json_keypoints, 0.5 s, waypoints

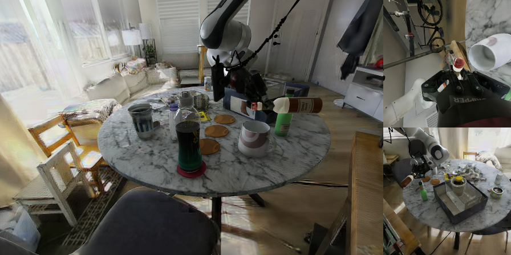R 396 86 158, -82 42 -39, 20 -43 -88, 25. Camera 259 574 352, 59 -65 -47, -76 -65 -5
{"arm": {"points": [494.7, 36.5, 204.3, 391.7, 96.2, 177.3, 400.5, 76.8, 137.9]}}

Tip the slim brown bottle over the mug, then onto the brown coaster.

{"arm": {"points": [488.1, 28.7, 188.4, 383.0, 77.8, 156.1, 385.4, 67.4, 138.8]}}
